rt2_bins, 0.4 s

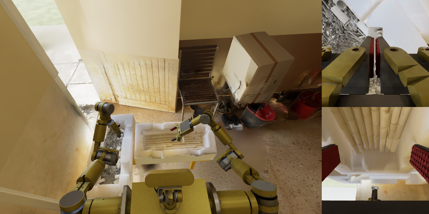R 527 -58 189, 1 69 -73, -100 1 0, 82. L 534 346 204, -6 -14 -99, -68 -72 15, 2. Camera -112 16 1328, 63 0 -77, -4 -100 -3

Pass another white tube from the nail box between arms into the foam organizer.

0 117 186 177 142 129 128 0 118 66 170 102 146 178 230
